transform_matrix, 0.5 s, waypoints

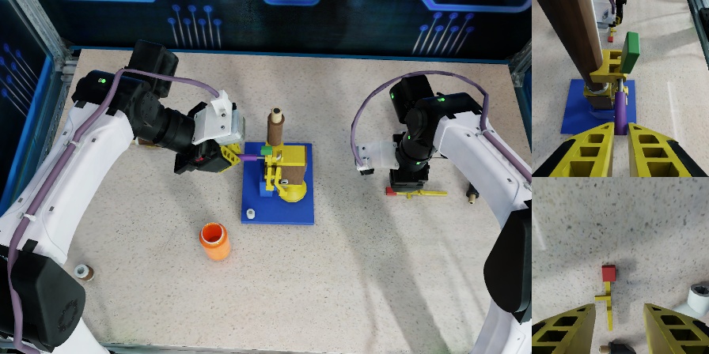R 405 -227 77, 9 -5 -99, 100 2 9, 38. L 354 96 224, 1 -75 -66, -100 -3 2, 9. Camera 34 34 826, 43 1 -90, 4 -100 1
right matrix: -0.011 0.996 0.086 0.405 0.998 0.016 -0.055 -0.227 -0.056 0.085 -0.995 0.077; gripper: 0.038
left matrix: 0.028 -1.000 0.009 0.354 -0.658 -0.026 -0.753 0.096 0.753 0.015 -0.658 0.224; gripper: 0.009

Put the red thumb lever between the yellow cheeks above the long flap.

right matrix: 0.001 1.000 0.005 0.396 0.999 -0.001 -0.045 -0.230 -0.045 0.005 -0.999 0.057
left matrix: 0.027 -1.000 0.010 0.354 -0.658 -0.026 -0.753 0.096 0.753 0.014 -0.658 0.224; gripper: 0.000
